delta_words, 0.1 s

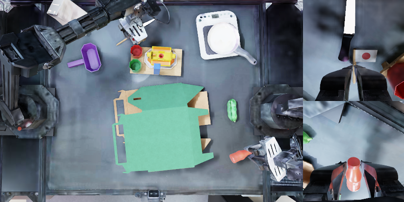R 349 798 -149, -41 91 9, 39 26 -88, 23. L -99 830 290, -17 98 -11, 56 0 -83, 0. Camera 852, -1 100 4, 100 1 0

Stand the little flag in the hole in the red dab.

R right 0 tipaway 0 close 16 L left 3 down 12 near 3 tipnear 1 tipleft 1
